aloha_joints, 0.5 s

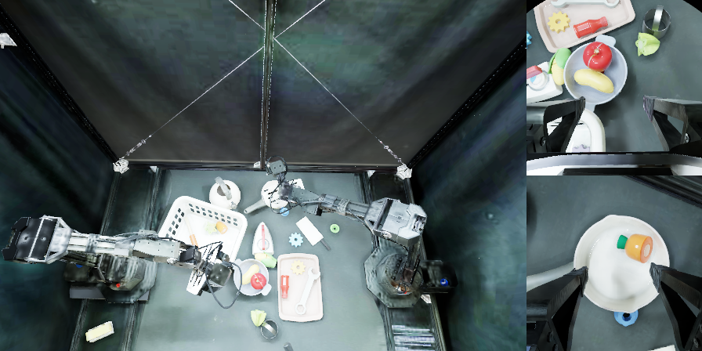R joints -30 21 9 -27 38 55, 298 -54 68, 44 21 -87, 41 -91 -1, 60. L joints 0 -18 39 -13 36 30, -28 116 163, -15 -55 -82, -93 37 -7, 59. Camera -167 15 1137, 45 -1 -89, 1 -100 2
[0.007, -0.309, 0.682, -0.234, 0.626, 0.529, 0.98, -0.524, 0.369, 0.151, -0.472, 0.664, 0.968, 1.00]

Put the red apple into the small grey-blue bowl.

[0.011, -0.380, 0.752, -0.251, 0.595, 0.507, 1.00, -0.524, 0.369, 0.151, -0.472, 0.664, 0.968, 1.00]
